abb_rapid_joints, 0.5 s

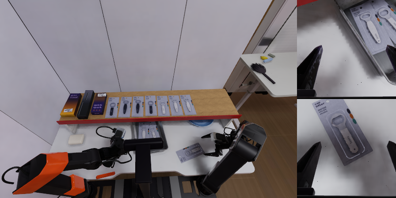R joints -45 102 -54 75 43 -139, 173 -334 75, 15 76 -64, 98 -18 2, 92. L joints -67 81 -39 -3 38 -25, 222 101 125, 76 -30 -57, -37 -93 0, 92. Camera -106 -14 840, 64 -2 -77, -5 -100 -1
T_ROB_R: MoveAbsJ [-44.5,101.7,-54.2,75.1,42.9,-138.5], vmax, fine, tool0;
T_ROB_R: g_MoveTo 92.0;
T_ROB_L: MoveAbsJ [-67.0,80.6,-38.6,-3.0,38.0,-25.0], vmax, fine, tool0;
T_ROB_L: g_MoveTo 91.7;

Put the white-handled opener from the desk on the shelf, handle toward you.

T_ROB_R: MoveAbsJ [-39.2,103.6,-53.1,74.9,41.4,-141.5], vmax, fine, tool0;
T_ROB_R: g_MoveTo 93.0;
T_ROB_L: MoveAbsJ [-59.8,72.9,-37.2,4.3,38.9,-27.1], vmax, fine, tool0;
T_ROB_L: g_MoveTo 92.6;
